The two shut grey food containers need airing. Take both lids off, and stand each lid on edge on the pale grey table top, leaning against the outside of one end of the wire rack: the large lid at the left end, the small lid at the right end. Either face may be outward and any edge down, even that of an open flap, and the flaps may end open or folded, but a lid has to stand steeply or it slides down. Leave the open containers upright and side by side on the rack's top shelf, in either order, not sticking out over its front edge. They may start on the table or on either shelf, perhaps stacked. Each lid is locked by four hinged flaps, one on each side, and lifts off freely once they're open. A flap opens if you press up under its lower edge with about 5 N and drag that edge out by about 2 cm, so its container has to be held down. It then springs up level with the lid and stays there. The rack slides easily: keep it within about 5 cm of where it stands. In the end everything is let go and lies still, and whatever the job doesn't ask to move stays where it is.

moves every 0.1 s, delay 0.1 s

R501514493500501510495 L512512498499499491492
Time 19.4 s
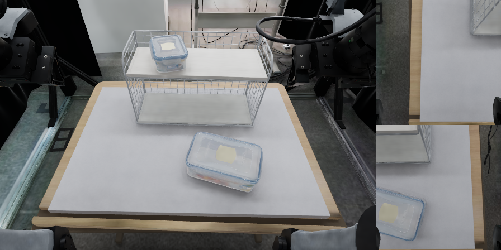C548 R563567339499589546600502498098 L427566339500588548600499501098

R501529486500502519495 L525523497499498482492
R498542481502502529490 L539534496498496471485
R492543481505500534492 L549537496498495464489
R487543483508499538489 L554538496497494460484
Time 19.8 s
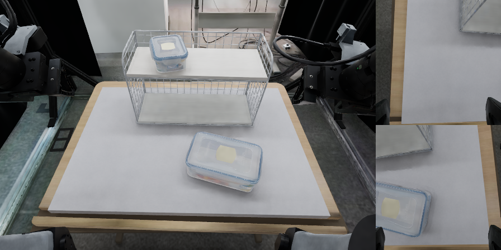C548 R567579333486589543597521489088 L432576338513587547598483504083

R485542487511499539492 L557537496496494458489
R485540489513501539489 L556535495495494456484
R487537491515502538492 L556534493493495455489
R490536493516505537489 L554532491491496455490
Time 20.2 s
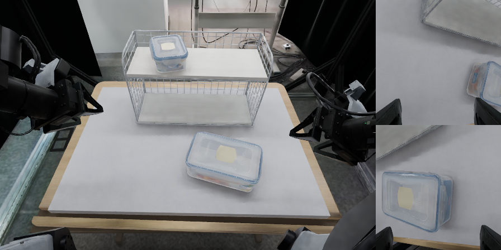C548 R565598325455577546579558482074 L447591338542577549585448510063

R492537494516507535492 L552530488489498455494
R493535493517510533492 L547526484487499456500
R494535492516513531495 L543522481485501458500
R490533493515515528500 L530509483487501470500
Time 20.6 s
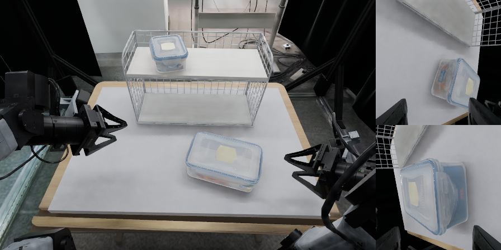C548 R562615319433549555545586477062 L461604337567556548557419515055

R486532495514516526500 L519500486490502481500
R482519508512512516500 L510493493495502489500
R481507521511509506500 L507494496498502493500
R490495521508506502500 L505496497499502495500
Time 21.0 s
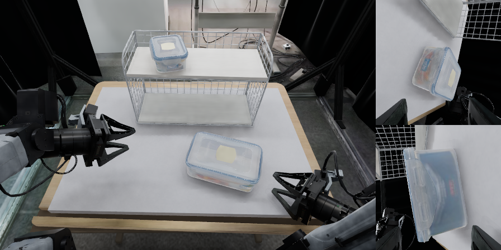C548 R556628317431527567520596481061 L466606334577547544541412523055

R495487513502506509500 L504497498500501497500
R501489507500506508500 L503498498500501497500
R501492505501504504500 L503498498
R500494504502502502500 L503498498
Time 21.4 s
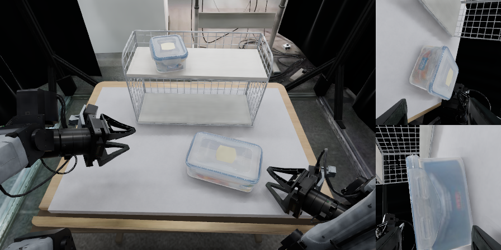C548 R554627321433524570516597482061 L466605334577546544540411523055

R500495504503502502500 L503498498
R500495503503501501500 L503498498
R500495503503501501500 L503498499
R500496503 L503498498
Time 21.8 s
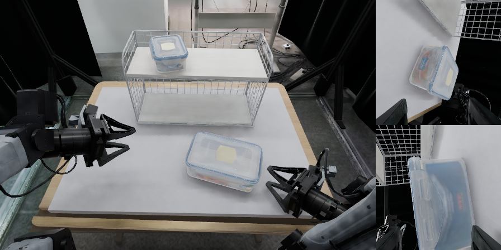C548 R554627321433523571515597482061 L466605334577546544540411523055

R500496503 L503499498
R500496503 L503499499
R500496503 L502499499
R500496503 L502499499
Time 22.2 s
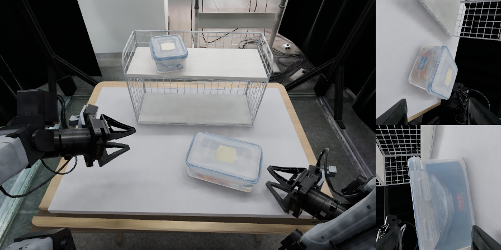C548 R554627321433523571515597482061 L466605334578546544539411523055

R501496502 L502499499
R501498501 L502499499
R500499501 L502499499
L502499499
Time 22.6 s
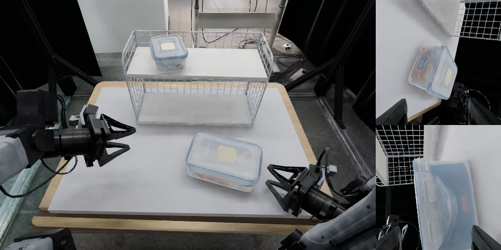C548 R554626321433521572514598484061 L466605334578545543539411523055

L502499499
hold
hold
hold
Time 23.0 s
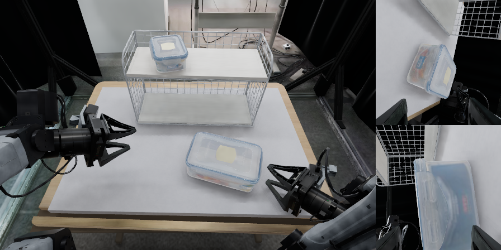C548 R554626322434521572514598485061 L467605334579544543538410523055

R494500508
R487500515499499501500
R483498516495500507500
R482498512490503515500
R483502508486504519500
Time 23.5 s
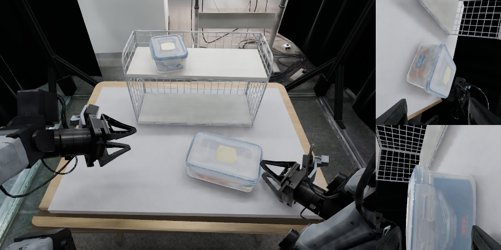C548 R551628327434523572530595497061 L467605334579544543538410523055

R483504505483504520500
R488504502483504519500
R494504499484504515500
R498505498487503511460
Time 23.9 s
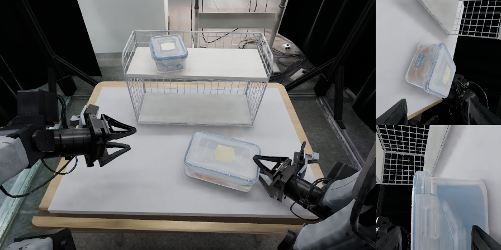C548 R547628330433520571518598490061 L467605334579544543538410523055

R499505498492502505460
R500503499496501502461
R501507499495502500469
R501507500496502500469
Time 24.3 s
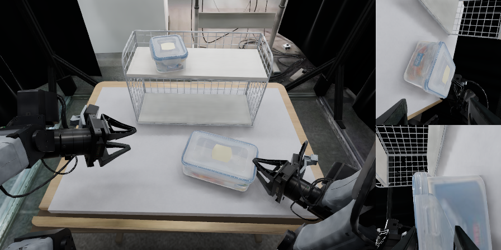C548 R547627330432518571514598488032 L467605334579544543538410523055

R501507500496502500469
R501496499495502500490
R501485498495502500490
R503475499497502498490
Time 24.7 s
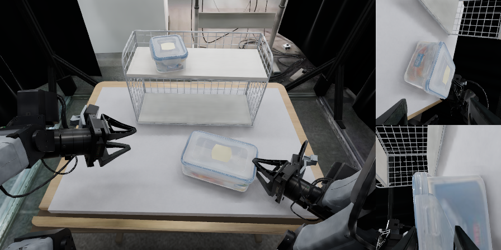C548 R546627329432520570511598484032 L467605334579544543538410523055

R508467505502502496490
R510471509507501494490
R509478509508500496490
R506487506505500499490
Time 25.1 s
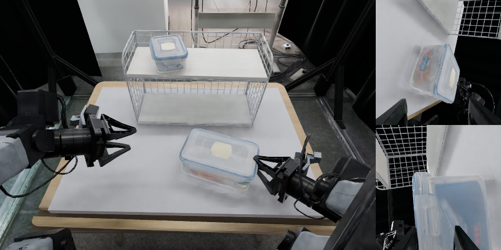C548 R546621328433524570513597480032 L467605334579544543538410523055

R505489505504500499490
R505488505504500499490
R505488505504500499490
R505488505504500500490
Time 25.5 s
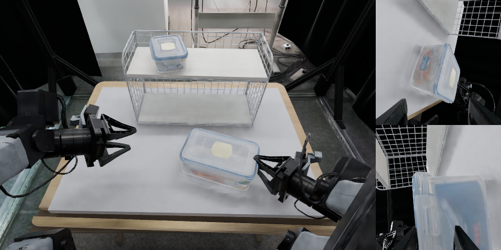C548 R546621328433524570513597479032 L467605334579544543538410523055

R505488505504499500490
R505488505504499500490
R505488506505499499490
R506487506505500499490
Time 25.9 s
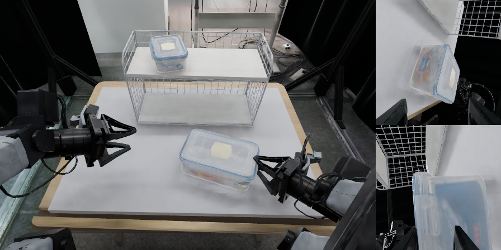C548 R545621328433524570513597479032 L467605334579544543538410523055

R506488506505500500490
R506488506505500500490
R505488506505500500490
R505488505504500500490
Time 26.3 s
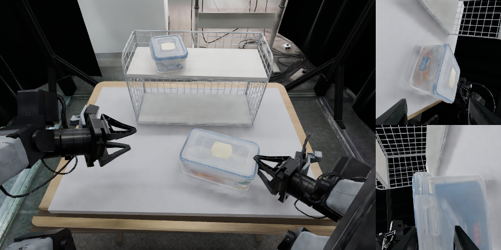C548 R546621328433524570514597480032 L467605334579544543538410523055

R504489504503500501490
R504489504503499501490
R504489504504499500490
R505488505505500500490
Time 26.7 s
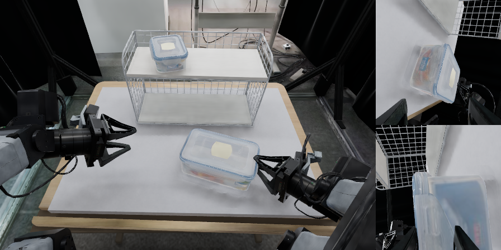C548 R545621328433524570513597479032 L467605334579544543538410523055

R505487506505500499490
R505488506504500500490
R504488505504500501490
R505489505504500501490
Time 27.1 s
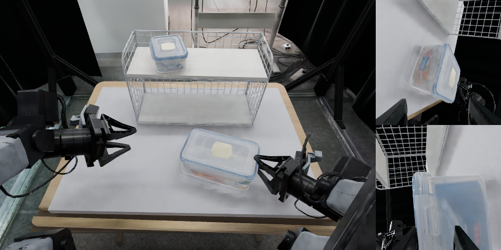C548 R546621328433524570514597480032 L467605334579544543538410523055

R504489504503500501490
R504489504503500501490
R504489504503500501490
R500489511502490500490
R496488517500481499490
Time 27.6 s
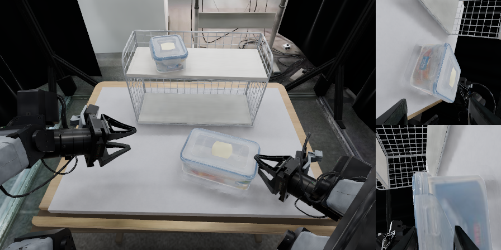C548 R546621328432525569513597478032 L467605334579544543538410523055

R495487527506474495490
R496487532515471491490
R496490533518470492490
R496494533520470494490
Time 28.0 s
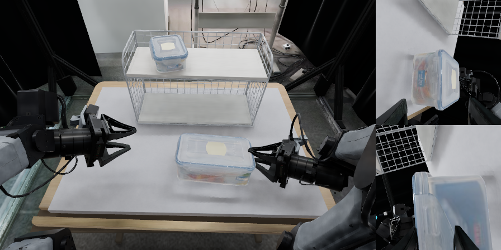C548 R542620333415528544514594468032 L467605334579544543538410523055

R497500534523470496490 L516501500500507501500
R497504533524470498490 L531502501499514501500
R499514526524477498490 L547501502498520502500
R500522517522484498490 L554496506500523503500
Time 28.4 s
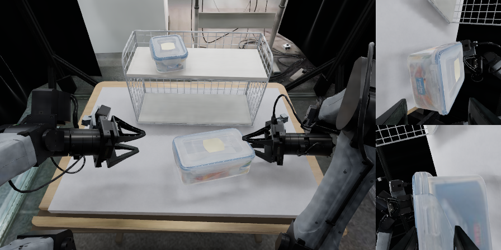C548 R539621344403521514519597483032 L477608332584546528541411520055

R502524507515491498490 L558492509503524503500
R502522503509495499490 L559491510504524502500
R502515502505498499490 L559493510505524501500
R501514502 L559494510506524501500
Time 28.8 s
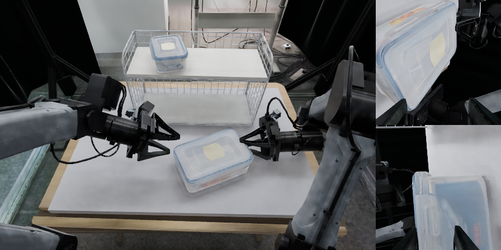C548 R540625345403521510521598497032 L495608332588547504547412510055

R500513501499499501529 L560494508506525499500
R500513501498499501529 L561495507506526497500
R501509501499500501524 L556495506507524495500
R500505500 L551495505507522494500
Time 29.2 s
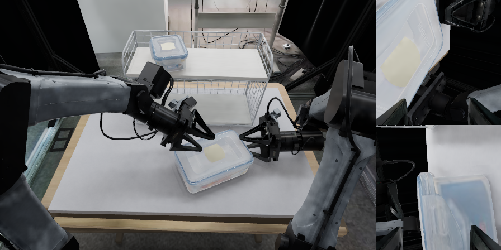C548 R540626346403522510521598498059 L518610334584548477549413495055

R500506500 L531493504506514494500
R500506500 L516491505506508495500
R500506500 L505491504504503496500
R500506499 L503491506504502497500
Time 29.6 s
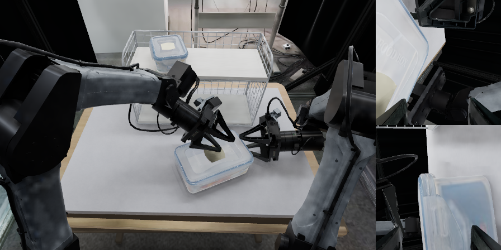C548 R540625346403521510521598498060 L526610334583546468545412487055

R500506499 L502493505503501498500
R500507499 L502493505502501498500
R500506499 L502494505
R500506499 L502493505
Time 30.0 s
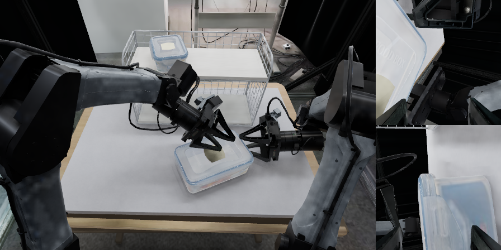C548 R540625346403521510521598498060 L526609334583546468544411486055

R500507499 L502494505
R500507499 L502494506
R500506499 L502494506
R500506499 L502494505
R500507499 L502494505
R500507499 L502494505
R500506499 L502494505
R500506499 L502494505
R500507499 L502494505
R500507499 L502495504
R500506499 L501497503
R500506499 L500499502
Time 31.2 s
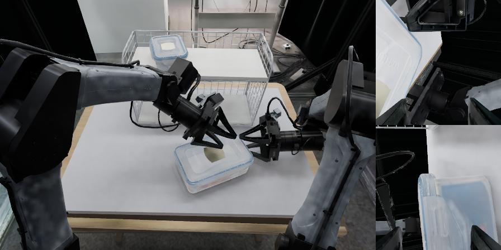C548 R540625346403521510521598498060 L526608335583546468543411485055

R500506499
R500507499
R500507499
R500506499
R500506499
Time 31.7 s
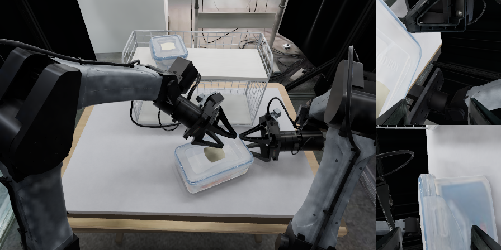C548 R540625346403521510521598498060 L526608335583545468543411485055

R500506499 L498509501
R500506499 L497518500
R500506499 L497525499
R500506499 L495532496
R496509492497501498500 L492536495497498505500
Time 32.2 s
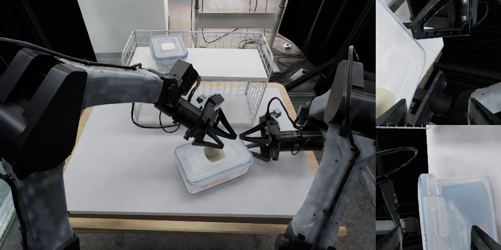C548 R540625346403521510521598499060 L527612336584545468541411483055

R491512484496503495500 L490537495497497508500
R491510484494503496500 L487538496497496512500
R493503488490502499500 L486540497497496514500
R495488494492506505500 L482549496497495517500
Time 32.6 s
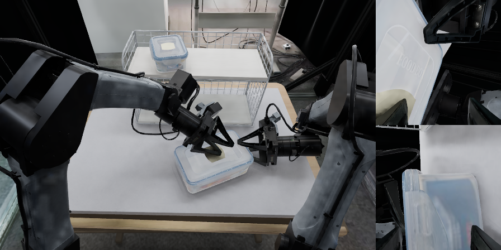C548 R539629344404525514526597501060 L526616335583546468543411484054

R497478497496510510500 L479558496496494521500
R500468501500515514500 L479557495496494520500
R503461504502519517500 L480556496497495520500
R502468503502515513500 L480556495497495521500
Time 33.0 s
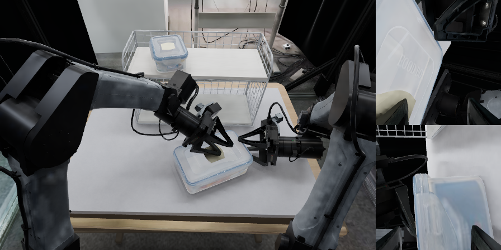C548 R539626345404519521519598497060 L526617335583545467542411485053

R501477501501510508500 L481556496498495521500
R506480503501509505500 L481556497498495521500
R510479506502511505500 L481556497498495521500
R514477508502511506500 L482556497498495521500
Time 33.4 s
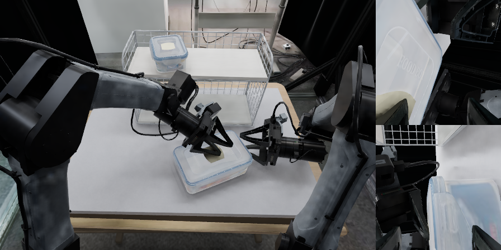C548 R539623345405514526514599498061 L526617335583544467542410485053

R518476510502512506500 L481556497498494521500
R521477512503512504500 L481556497499494521500
R523479514504512503500 L481558498499494522500
R524478513504512503500 L480558497498494523500
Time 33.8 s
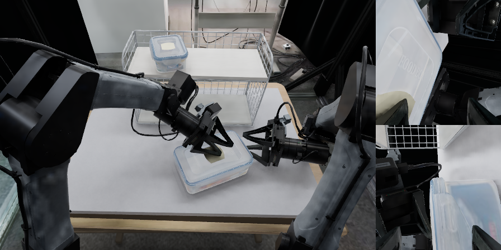C548 R541622345405513529513599496061 L526616334584543466541410486053

R524478513504512503500 L480557498499494522500
R517480511501498494500 L481556498500494522500
R511484508498483484500 L481556498499494522500
R507488505500483484500 L481556498499494522500
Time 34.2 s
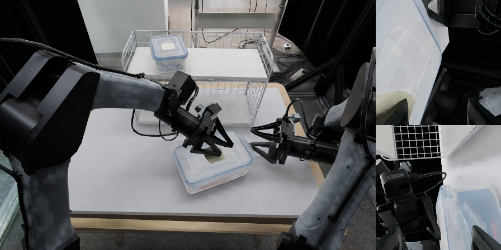C548 R547619348406513533512599493061 L526617334584543466541410486053

R503495497499488488500 L481556498499494522500
R500497493498493494500 L481556498499494522500
R501495496498496496500 L481556498499494522500
R503500484499500495500 L481556498499494522500
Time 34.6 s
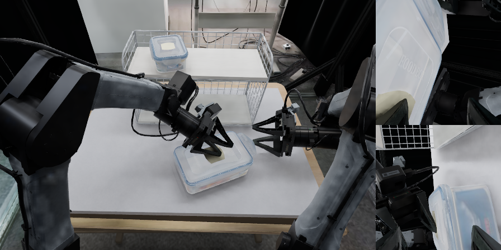C548 R548619348405522522521598493061 L526617334584543466541410486053

R505505471500504493500 L481556498499494522500
R504510454498507492500 L481556498499494522500
R508508449498510491500 L481556498499494522500
R495505451498511491500 L481556498499494522500
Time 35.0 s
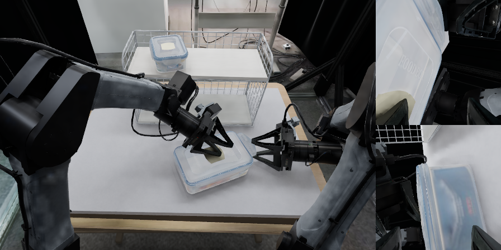C548 R548625339407525526524597491061 L526617334584543466541410486053

R481504454497512491500 L481556498499494522500
R469498463495512493500 L481556498499494522500
R465493471493513496500 L481556498499494522500
R467491485491511500500 L481556498499494522500
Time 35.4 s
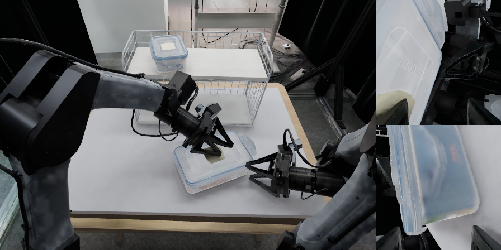C548 R541629324414535538535593493061 L526617334584543466541410486053

R469490495490508504500 L481556498499494522500
R476492510489503507500 L481556498499494522500
R481494518489498508500 L481556498499494522500
R489494514491499507500 L481556498499494522500
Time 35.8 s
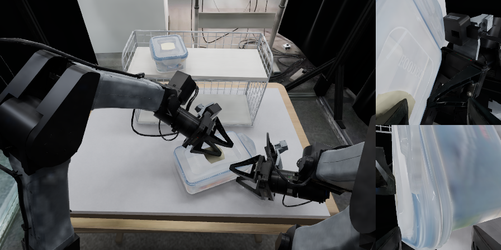C548 R532630324416539539538592491061 L526617334584543466541410486053

R497490512496501504500 L481556498499494522500
R502478511505502506500 L481556497499494522500
R503467511512503512500 L481556497499494522500
R505455511517504518500 L481556497499494522500
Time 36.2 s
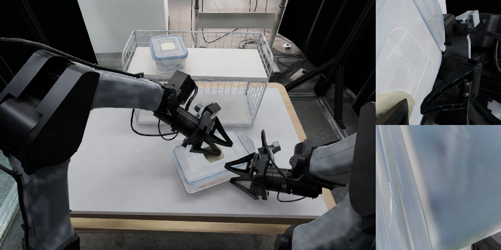C548 R529630325413536535531593482061 L526617335584544467541410486053

R506445509520504524500 L481556497499494522500
R504450507519502520500 L481556496499494522500
R503459506518501514500 L481556496498494522500
R504468502515502509500 L481556495498495522500
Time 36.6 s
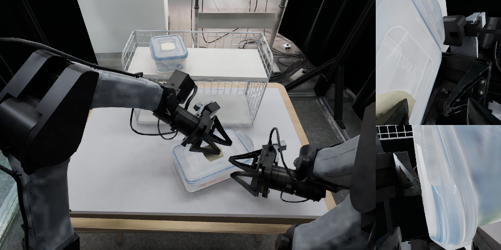C548 R530623326411521540517598486061 L525617336584544468541410485053

R506473498512505507500 L482556494498495522500
R507476494511507506500 L482556494498495522500
R506477491509507506500 L482556494498495522500
R507477489508509506500 L482556494498495522500
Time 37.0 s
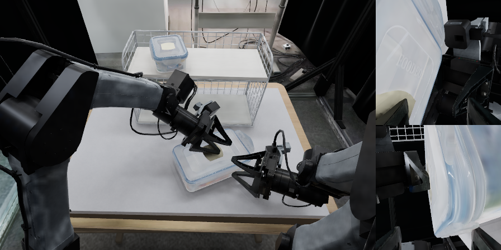C548 R531622324412518545514598489061 L525617336584544468541410485053

R508477487508512505500 L482556494498495522500
R507481486508513503500 L482556494498495522500
R506489486505513501500 L482556494498495522500
R505494487498510498500 L482556494498495522500
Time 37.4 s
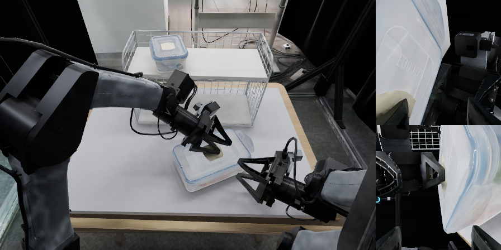C548 R533618320418512556510599493061 L525617336584544468541410485053

R505496489494507493500 L482556494498495522500
R506497496499504489500 L482556494498495522500
R510496505508502485500 L482556494498495522500
R509496506507502489500 L482556494498495522500
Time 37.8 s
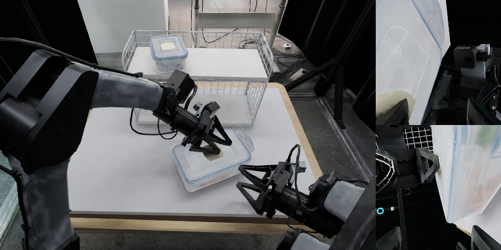C548 R533617316421516560507598483061 L525617336584544468541410485053

R507496505505502492500 L482556494498495522500
R507495505505502493500 L482556494498495522500
R506495504504502495500 L482556494498495522500
R506495504503502495500 L482556494498495522500
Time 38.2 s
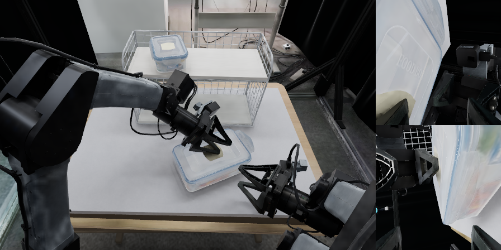C548 R533618316422518560511598484061 L525617336584544468541410485053

R506495504503502495500 L482556494498495522500
R506495504504502495500 L482556494498495522500
R506494505504502495500 L482556494498495522500
R506494505504502495500 L482556494498495522500
R506494504504502496500 L482556494498495522500
R506495504503501496500 L482556494498495522500
R506495504504501495500 L482556494498495522500
